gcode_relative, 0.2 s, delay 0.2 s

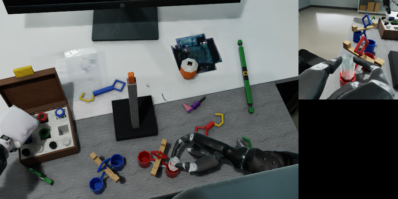R 339 -33 98, -21 94 -28, 98 22 1, 17, tips 3 91 172, 5 133 184, -7 91 119, -27 92 121, -46 95 119. L 489 333 81, 18 20 -96, 74 -67 0, 35, tips 14 100 164, 16 159 170, 22 103 108, 41 105 108, 58 110 104. Camera 107 80 868, 47 -10 -88, -20 -98 0

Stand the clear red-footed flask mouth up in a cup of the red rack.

T1 G91 G1 X-0.4 Y0.1 Z-5.7 A0.0 B0.0 C0.0 S6.6
T2 G91 G1 X0.0 Y0.0 Z0.0 A0.0 B0.0 C0.0 S41.9
